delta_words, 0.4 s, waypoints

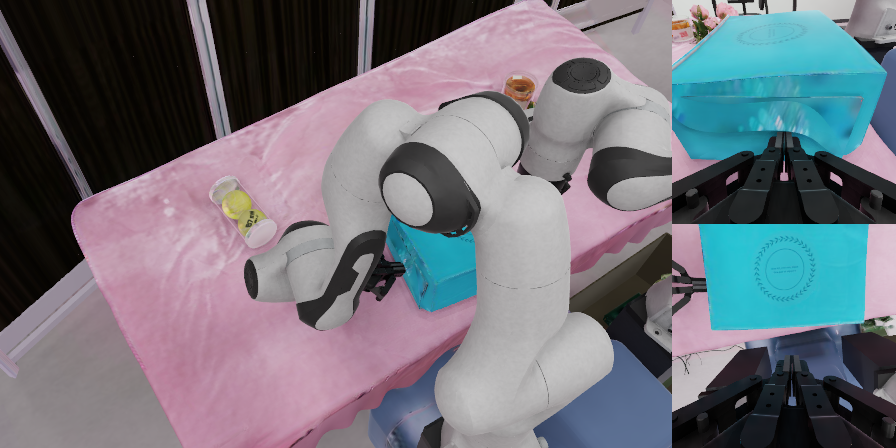R 321 940 634, 0 100 0, 93 0 37, 2. L 118 1148 648, 81 48 33, 38 0 -93, 1. Camera 1213, 0 84 55, 100 0 0

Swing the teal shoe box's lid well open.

R right 1 down 2 away 1 tipaway 0 close 1 L right 7 up 14 near 5 cw 1 tipleft 1 close 1
